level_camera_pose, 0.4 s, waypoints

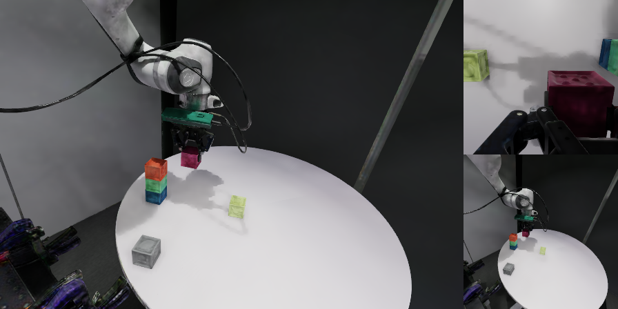R -82 384 684, 1 100 -2, -98 1 17, 49. Camera 573, 6 46 88, 99 -13 0
R479596421501600498402501517049

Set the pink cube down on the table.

R490627427500600499401500515009
